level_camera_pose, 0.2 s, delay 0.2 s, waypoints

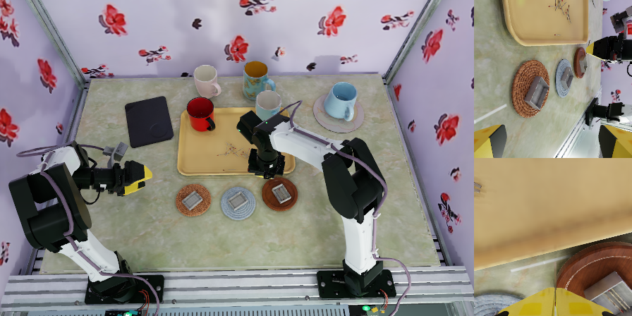R 87 903 472, 3 100 4, 98 -2 -22, 0. L -255 838 421, 86 47 21, 49 -87 -5, 68. Camera 955, 0 86 51, 100 0 0
R522726368503600504598498478000 L436710355586547521549413495068

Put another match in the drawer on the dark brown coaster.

R525724365498600509600502505000 L436710355586547522549413495068
